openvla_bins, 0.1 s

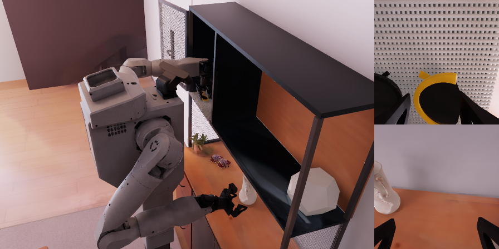R 257 378 1604, 84 8 53, 43 51 -75, 89. L 112 -170 2074, 0 84 54, -96 15 -23, 53. Base. Head 17 58. Camera 1521, 0 -83 -56

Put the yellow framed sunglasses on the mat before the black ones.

128 128 128 128 128 128 252 129 128 128 128 128 128 153 128 128 128 128 128
